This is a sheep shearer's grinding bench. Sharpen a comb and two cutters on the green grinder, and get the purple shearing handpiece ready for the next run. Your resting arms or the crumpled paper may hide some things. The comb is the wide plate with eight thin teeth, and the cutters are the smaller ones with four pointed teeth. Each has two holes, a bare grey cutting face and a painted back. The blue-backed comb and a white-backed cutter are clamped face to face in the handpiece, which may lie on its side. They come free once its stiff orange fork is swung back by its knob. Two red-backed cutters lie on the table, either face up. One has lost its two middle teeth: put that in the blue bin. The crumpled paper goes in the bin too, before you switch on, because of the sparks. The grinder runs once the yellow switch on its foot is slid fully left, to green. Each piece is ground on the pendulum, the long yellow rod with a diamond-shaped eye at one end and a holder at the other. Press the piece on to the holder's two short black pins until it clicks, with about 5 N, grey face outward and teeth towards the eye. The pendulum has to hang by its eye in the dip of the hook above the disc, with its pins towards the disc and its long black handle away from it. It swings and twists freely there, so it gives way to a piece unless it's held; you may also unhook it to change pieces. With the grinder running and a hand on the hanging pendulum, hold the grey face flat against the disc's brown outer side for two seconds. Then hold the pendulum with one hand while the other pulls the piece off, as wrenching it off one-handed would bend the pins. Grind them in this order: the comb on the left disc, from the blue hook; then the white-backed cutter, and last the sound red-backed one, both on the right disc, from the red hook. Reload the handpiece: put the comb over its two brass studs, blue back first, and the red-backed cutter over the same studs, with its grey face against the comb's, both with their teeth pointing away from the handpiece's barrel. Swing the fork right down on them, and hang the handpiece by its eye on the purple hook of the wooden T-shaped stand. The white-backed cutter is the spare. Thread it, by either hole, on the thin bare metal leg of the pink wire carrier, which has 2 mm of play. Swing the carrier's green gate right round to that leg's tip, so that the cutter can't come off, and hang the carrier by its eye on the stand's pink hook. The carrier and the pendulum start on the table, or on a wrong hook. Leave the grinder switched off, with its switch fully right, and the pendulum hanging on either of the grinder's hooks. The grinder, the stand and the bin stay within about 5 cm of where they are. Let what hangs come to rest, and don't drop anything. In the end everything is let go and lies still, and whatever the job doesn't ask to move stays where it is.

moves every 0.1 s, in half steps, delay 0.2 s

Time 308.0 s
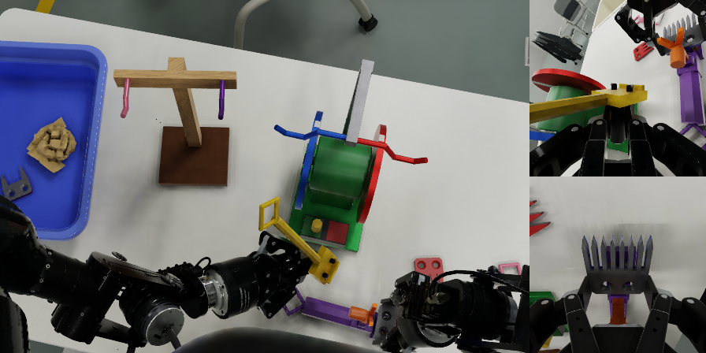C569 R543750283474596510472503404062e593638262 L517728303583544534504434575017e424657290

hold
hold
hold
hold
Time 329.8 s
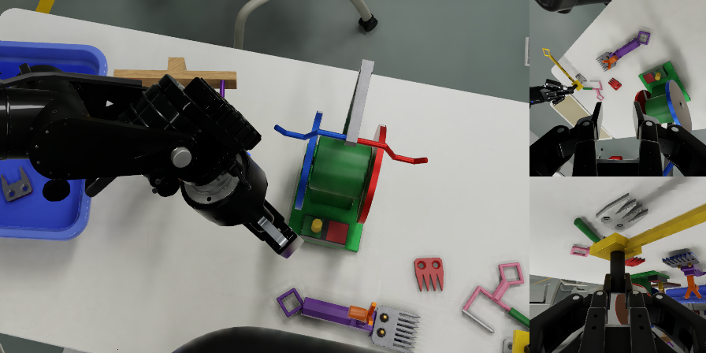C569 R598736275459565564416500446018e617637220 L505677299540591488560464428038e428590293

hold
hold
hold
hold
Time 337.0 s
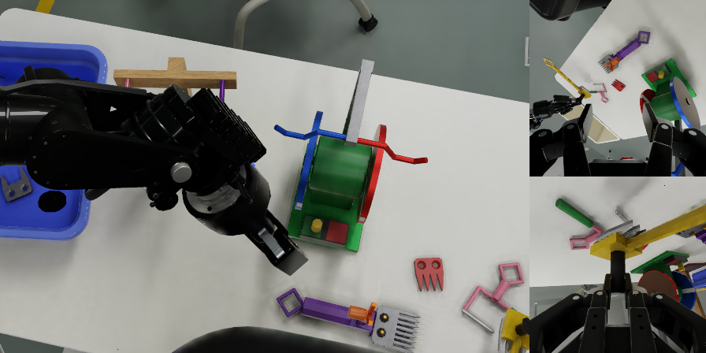C569 R594730285464567564407478471018e618634213 L506676296539591489554467422061e428589293

R460498555480542543490 L500496490508512498500
R466498556478542543490 L500494490508512498500
R464496554477538546490 L502494491508510500500
R468494553478538545490 L502494491508510500500
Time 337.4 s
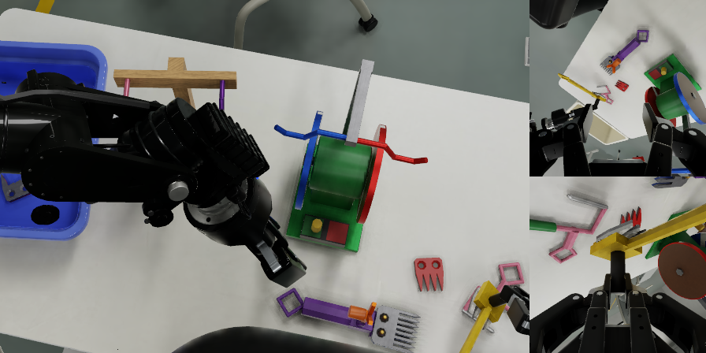C569 R589731296465567565415448507018e616639216 L506675293539592490546471416061e428589292

R470492553478538545490 L502494491508512498500
R471490549477536547490 L502494489508512498500
R473488550477534547490 L502494489508510498500
R475488550477532549490 L502494491508512500500
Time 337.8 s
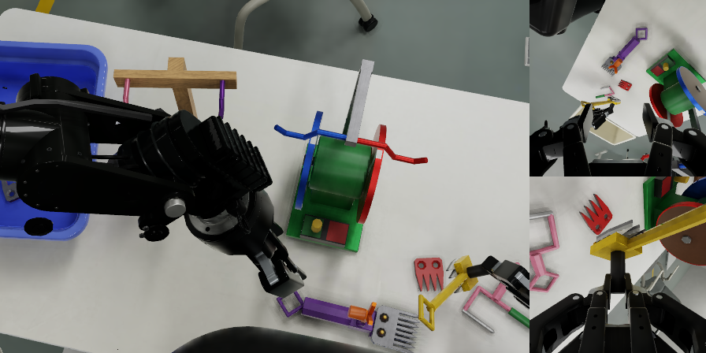C569 R584731306461566564443428540018e614644220 L506674291539592492540475412061e428588292

R475486548479532549490 L501494494508512500500
R474488544481530547490 L500496492508510498500
R473488540484526544490 L500496490506510499500
R465490538487520535490 L501496494506510499500
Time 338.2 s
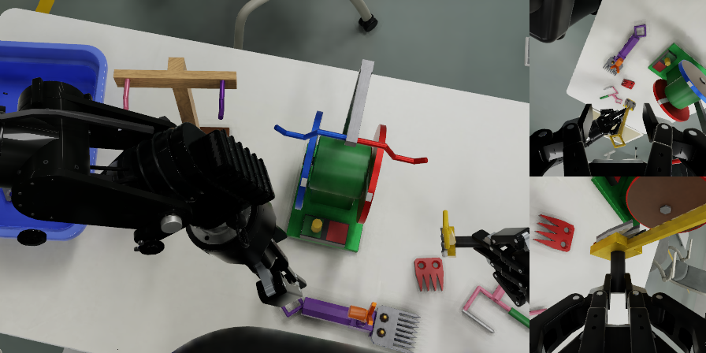C569 R581730314455562564483424562018e611649225 L507673289539592493533480408061e428587291

R458490533489516529490 L501496494506508501500
R451490528494510520490 L499496494506506501500
R449494522498504511490 L501496496504506499500
R454492515501500506490
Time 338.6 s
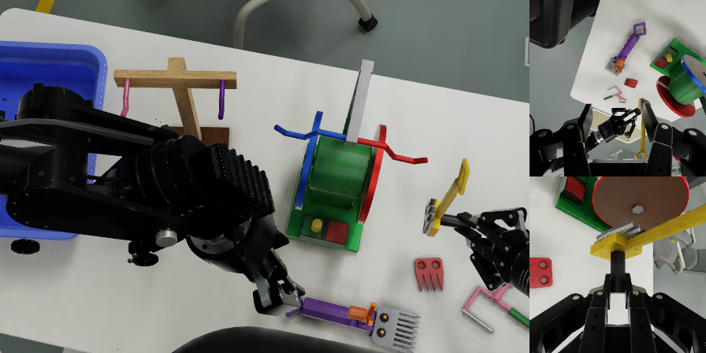C569 R574729320450558565510430570018e607653228 L507673287539592494527483405061e428587291

R465492511
R483494507
R491494504
R495494503
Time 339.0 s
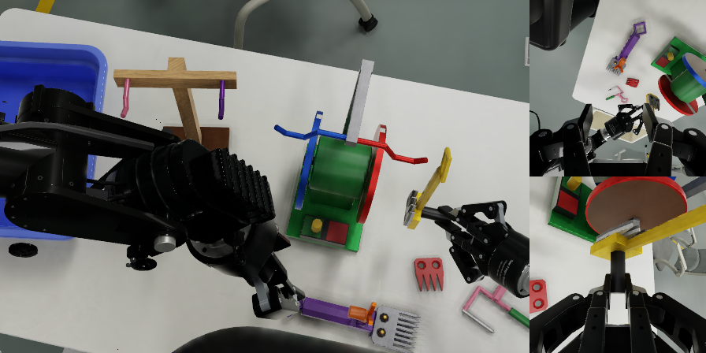C569 R568729323450557565513431571018e605655230 L507673287539592494525483405061e428586291

R496494503
R496494503
R496494503
R496494503
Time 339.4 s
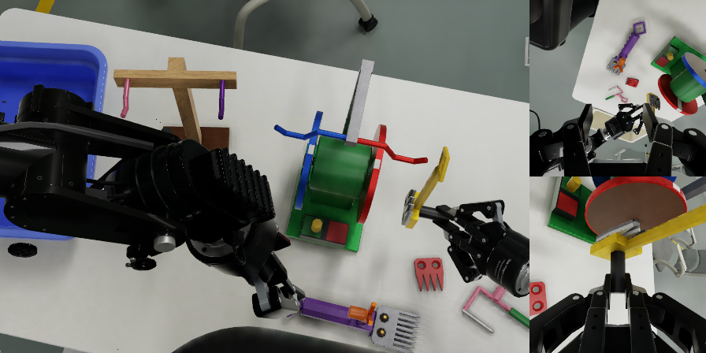C569 R567729323449557565513430571018e605655230 L507673287539592494525484405061e428586291

R498496500
hold
hold
hold
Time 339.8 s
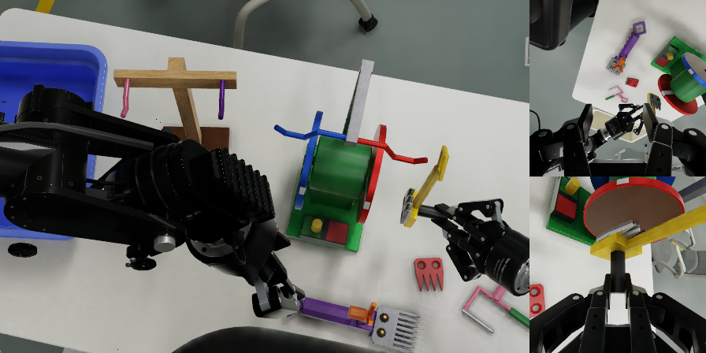C569 R567728323449556565513430570018e605655230 L507673287539592495525484405061e428586291

hold
hold
hold
hold
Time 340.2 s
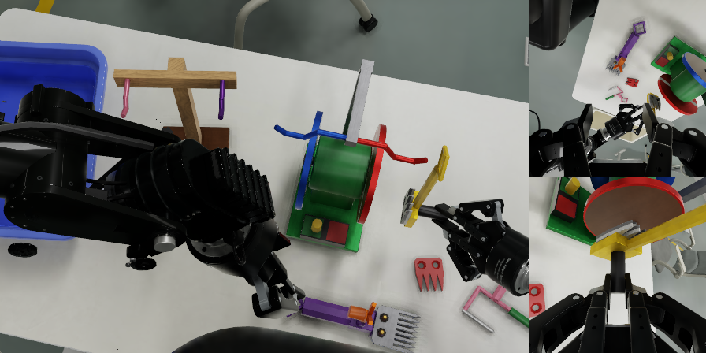C569 R567728323449556565513430570018e605655230 L507673287539592495525484405061e428586291

hold
hold
hold
hold
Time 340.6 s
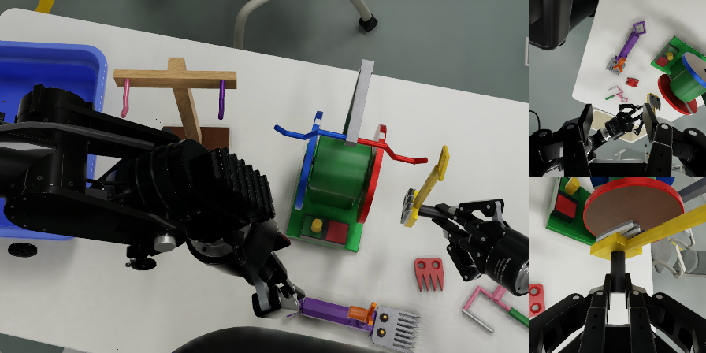C569 R567728323449556565513430570018e605655230 L507673287539592495525484405061e428586291

hold
hold
R494502501
R490502502
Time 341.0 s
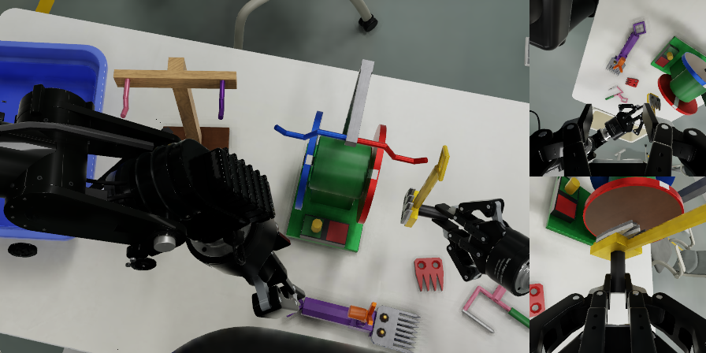C569 R567728323449556565513430570018e605655230 L507673287539592495525484405061e428586291

R484504503
R482504502498500498490
R482506502
R484504501
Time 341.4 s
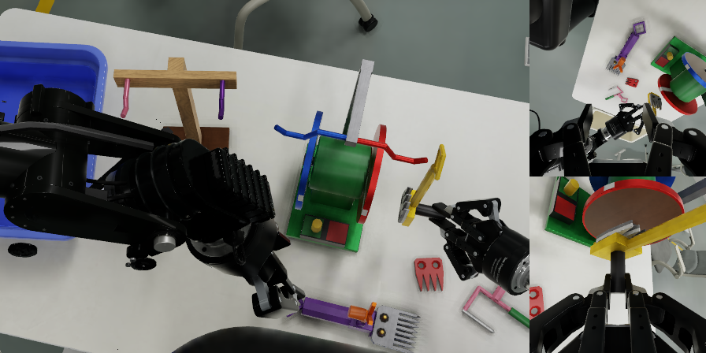C569 R566729324449556565513430570018e605656230 L507673287539592495525484405061e428586291

R484504501
R488502502
R486504503
R486506503
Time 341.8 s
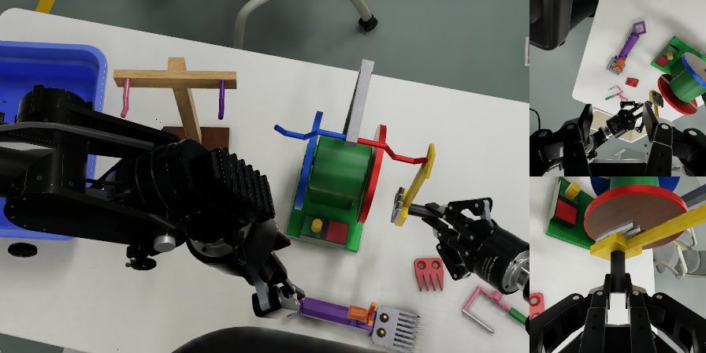C569 R563729324450557565513431571018e604656231 L507673287539592495525484405061e428586291

R484508503
R487506505
R487506505
R487506505
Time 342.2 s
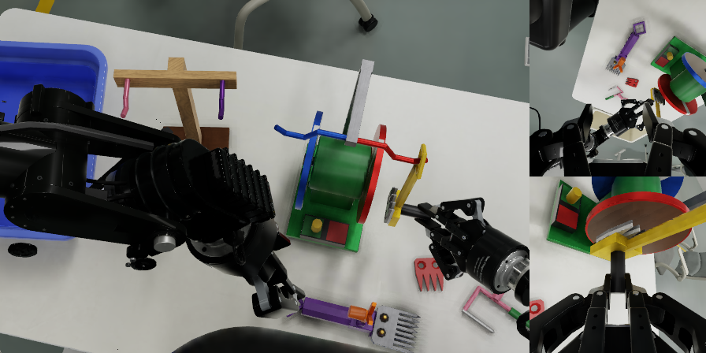C569 R561730324449557565513431571018e603657231 L507673287539592495525484405061e428586291

R487508505
R487506505
R487506505
R485506505
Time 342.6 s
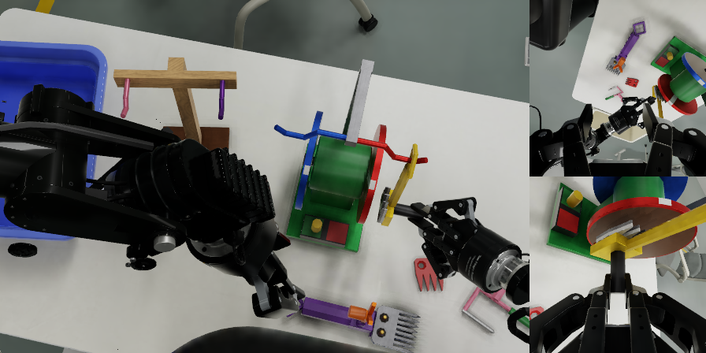C569 R558731324449557565513431571018e602658232 L507673287539592495525484405061e428586291

R489504504
R495508503
R498512502
R496514503
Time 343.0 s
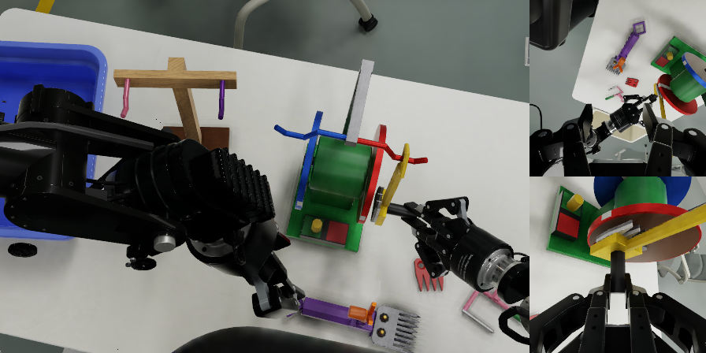C569 R556732325449557565513431571018e600659233 L507673287539592495525484405061e428586291

R496514503
R496514503
R496514501
R496508501
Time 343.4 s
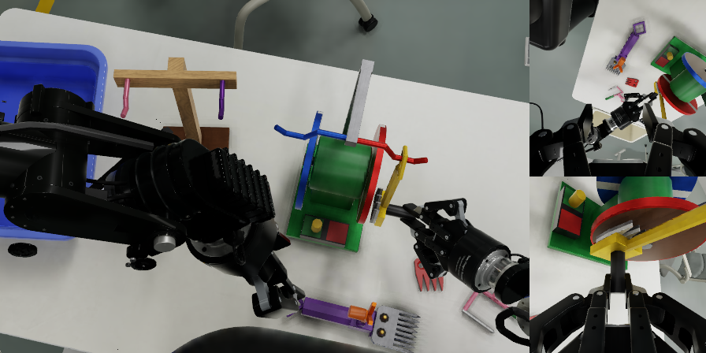C569 R556735325450557565513431571018e599660234 L507673287539592495525484405061e428586291

R496506499
R498506498
R498506498
R498506498
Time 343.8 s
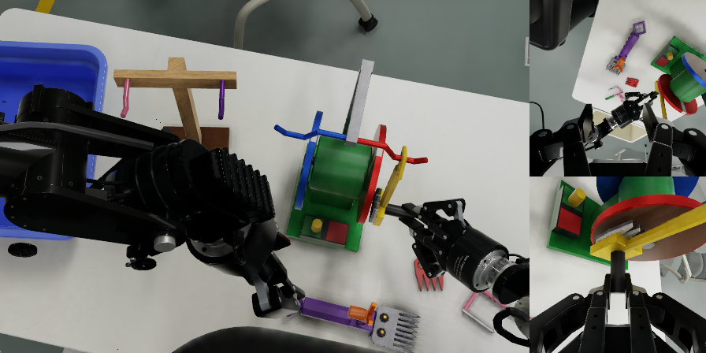C569 R556735326450556565514431571018e598661234 L507673287539592495525484405061e428586291

R497504496
R500500500
hold
hold
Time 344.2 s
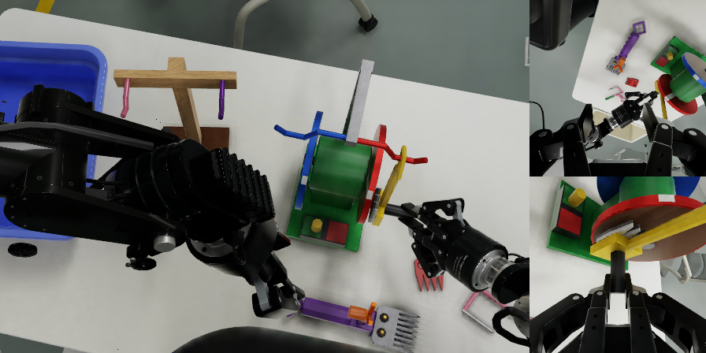C569 R556736326450557565513431571018e598661234 L507673287539592495525484405061e428586291

hold
hold
hold
hold
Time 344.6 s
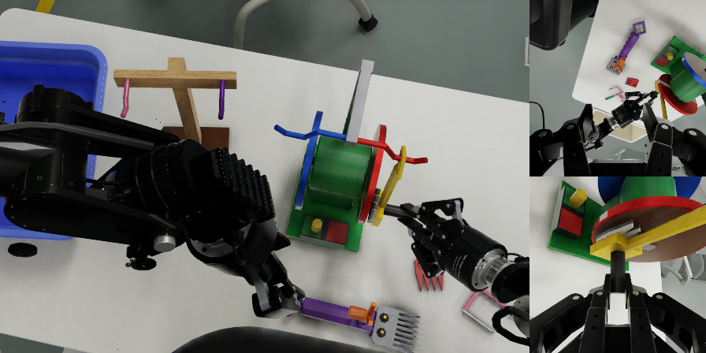C569 R556736326449557565513431571018e598661234 L507673287539592495525484405061e428586291

hold
hold
hold
hold
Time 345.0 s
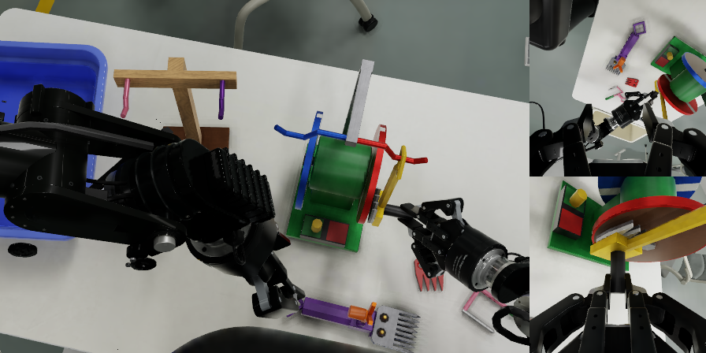C569 R556736326449557565513431571018e598661234 L507673287539592495525484405061e428586291

hold
hold
hold
hold
